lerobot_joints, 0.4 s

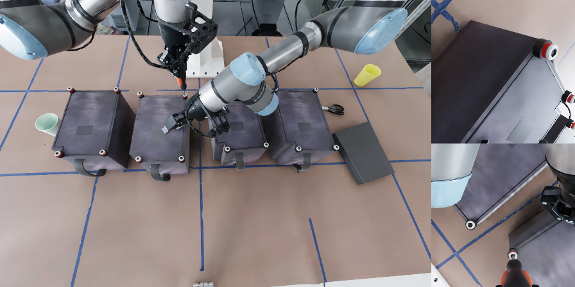R joints 32 -36 112 -130 112 11, 371 -56 289, -3 -5 -100, 81 -59 0, 34. L joints -36 -141 -70 -150 -120 -127, 518 -93 188, 9 -70 -71, 59 -53 61, 56. Camera 807 9 705, -40 7 -91, 6 100 5
{"right_j1.pos": 31.7, "right_j2.pos": -35.9, "right_j3.pos": 112.0, "right_j4.pos": -130.0, "right_j5.pos": 112.3, "right_j6.pos": 10.9, "right_grip.pos": 38, "left_j1.pos": -36.1, "left_j2.pos": -141.4, "left_j3.pos": -69.7, "left_j4.pos": -150.3, "left_j5.pos": -119.7, "left_j6.pos": -127.1, "left_grip.pos": 63}

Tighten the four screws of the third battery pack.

{"right_j1.pos": 31.6, "right_j2.pos": -36.4, "right_j3.pos": 111.8, "right_j4.pos": -129.1, "right_j5.pos": 112.2, "right_j6.pos": 11.4, "right_grip.pos": 11, "left_j1.pos": -36.0, "left_j2.pos": -141.4, "left_j3.pos": -69.4, "left_j4.pos": -150.1, "left_j5.pos": -119.7, "left_j6.pos": -127.2, "left_grip.pos": 63}
